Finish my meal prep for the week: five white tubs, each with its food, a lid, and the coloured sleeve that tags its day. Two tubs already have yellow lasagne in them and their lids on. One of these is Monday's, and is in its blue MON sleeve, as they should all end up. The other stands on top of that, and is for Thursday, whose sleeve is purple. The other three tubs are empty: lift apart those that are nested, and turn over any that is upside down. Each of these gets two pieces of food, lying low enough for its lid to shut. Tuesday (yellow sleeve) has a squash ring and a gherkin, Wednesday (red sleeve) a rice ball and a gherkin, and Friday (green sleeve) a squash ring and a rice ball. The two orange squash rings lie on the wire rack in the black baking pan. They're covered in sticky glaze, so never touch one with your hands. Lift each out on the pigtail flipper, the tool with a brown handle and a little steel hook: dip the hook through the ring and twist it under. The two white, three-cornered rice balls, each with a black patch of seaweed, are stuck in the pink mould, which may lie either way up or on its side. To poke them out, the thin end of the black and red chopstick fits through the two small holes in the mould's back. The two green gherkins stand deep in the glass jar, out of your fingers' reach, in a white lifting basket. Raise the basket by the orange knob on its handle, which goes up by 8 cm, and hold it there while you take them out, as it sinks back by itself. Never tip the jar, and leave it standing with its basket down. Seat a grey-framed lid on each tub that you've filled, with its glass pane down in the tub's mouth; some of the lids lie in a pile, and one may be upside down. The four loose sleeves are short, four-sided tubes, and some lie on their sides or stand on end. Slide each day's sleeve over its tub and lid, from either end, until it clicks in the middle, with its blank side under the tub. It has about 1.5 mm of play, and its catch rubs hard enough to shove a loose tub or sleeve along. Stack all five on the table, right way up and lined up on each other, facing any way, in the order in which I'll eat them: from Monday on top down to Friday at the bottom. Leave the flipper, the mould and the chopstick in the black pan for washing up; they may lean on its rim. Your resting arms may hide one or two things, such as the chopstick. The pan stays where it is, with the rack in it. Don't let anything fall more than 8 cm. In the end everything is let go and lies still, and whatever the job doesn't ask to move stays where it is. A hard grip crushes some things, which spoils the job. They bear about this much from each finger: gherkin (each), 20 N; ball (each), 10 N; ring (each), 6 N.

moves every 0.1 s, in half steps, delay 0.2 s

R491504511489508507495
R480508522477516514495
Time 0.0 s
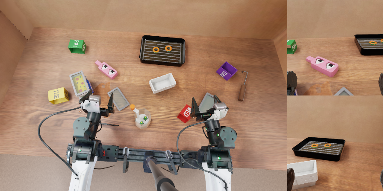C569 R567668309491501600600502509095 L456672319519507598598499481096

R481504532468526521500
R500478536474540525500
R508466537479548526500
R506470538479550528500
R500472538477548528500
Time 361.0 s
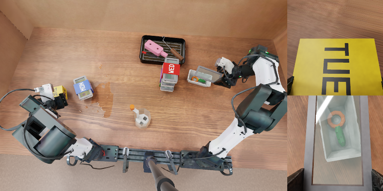C569 R598690345461589523546497589069 L389704329482564575597500523081

R492500525507480505490
R492500525507482505490
R494500523508484503490
R492496521506486503490
R492490517507490505490
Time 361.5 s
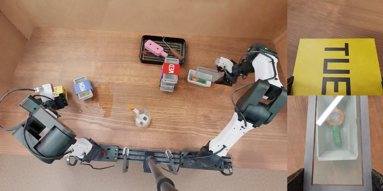C569 R600694347459589519535496593069 L389704329482564575597500523081

R492488517507494505490
R489488515507496505490
R489488515505498506490
R489488515505498506490
R489490511505498506490
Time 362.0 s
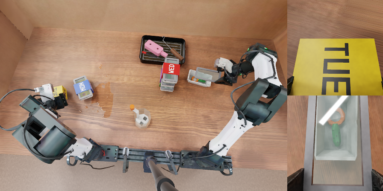C569 R600694348458589519532495595069 L389704329482564575597500523081

R491492507
R492496505
R494498505
R496500502
hold
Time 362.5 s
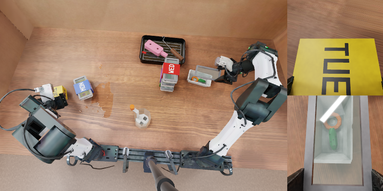C569 R599692349456587520532494595069 L389704329482564575597500523081

hold
hold
R498520498500502498509
R498536496
R495544490
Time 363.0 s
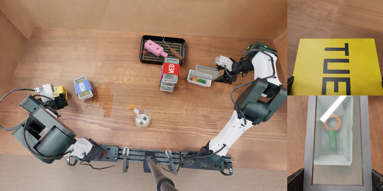C569 R599692350456587521531493595069 L389704329482564575597500523081

R486542485494502501500
R485536489494502501500
R483532490494502501500
R487526491494504501500
R487524489492504501500
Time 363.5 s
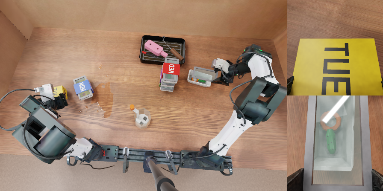C569 R597698350456587522530491595070 L389704329482564575597500523081

R487524489492504501500
R487524489494504501500
R487524487494506501500
R487524487492506501500
R491516487494504501500
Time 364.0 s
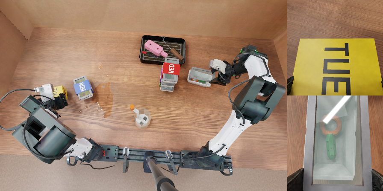C569 R595701351456587521530492595070 L389704329482564575597500523081

R495512488494504501500
R497510488494504501500
R499510488496504500500
R499510488496504500500
R499510488496504500500
R499506490
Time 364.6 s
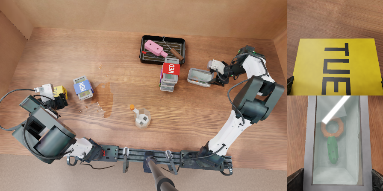C569 R594702350456587520530493595070 L389704329482564575597500523081

R502500496
R502498498
R504496498
R504494500
R502494500
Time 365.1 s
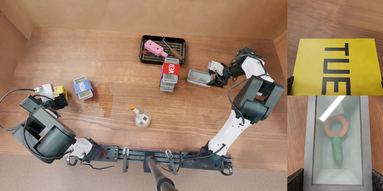C569 R593704349455587519532495595070 L389704329482564575597500523081

R504494500
R504494500
R502494500
R502494500
R502494502
R502496502
R500496502
hold
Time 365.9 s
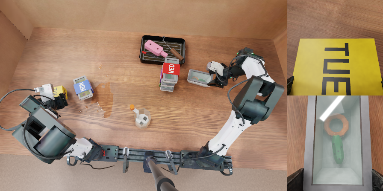C569 R593704349456588519532495595070 L389704329482564575597500523081

R498498502
R496500502
R494502501
R492502501
R488504499
R488504499
R488504499
R488504499
